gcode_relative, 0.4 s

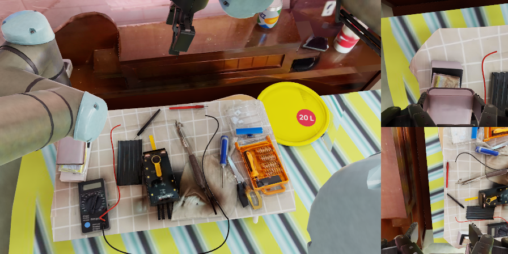R 530 -15 275, 0 26 -97, -100 0 0, 75. L 411 240 83, -20 1 -98, -6 -100 0, 65. Camera 70 -3 840, 41 -6 -91, -7 -100 3

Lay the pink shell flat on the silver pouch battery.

T2 G91 G1 X-2.8 Y2.7 Z-2.0 A0.1 B0.4 C-1.8 S26.0
